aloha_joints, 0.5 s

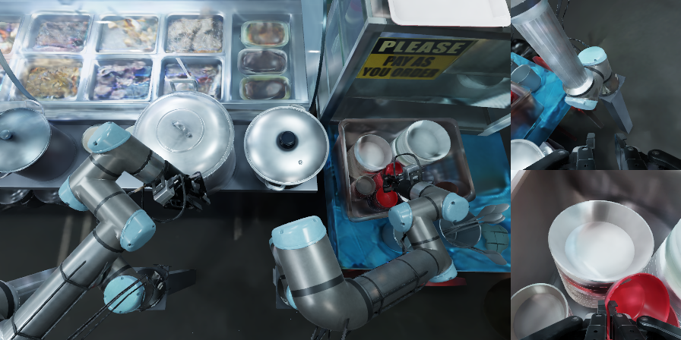R joints 17 -92 117 -116 -57 87, 401 -638 223, 53 15 -83, 35 -94 5, 5. L joints 47 -109 100 -91 -128 -75, 261 13 457, -32 -55 -77, -54 78 -32, 26. Camera 112 -132 1242, 30 -1 -95, -1 -100 0
[0.821, -1.897, 1.741, -1.590, -2.240, -1.316, 0.29, 0.303, -1.607, 2.041, -2.019, -0.987, 1.515, 0.05]

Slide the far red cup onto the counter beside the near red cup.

[0.821, -1.897, 1.741, -1.590, -2.240, -1.316, 0.29, 0.286, -1.619, 2.018, -1.977, -0.979, 1.495, 0.00]
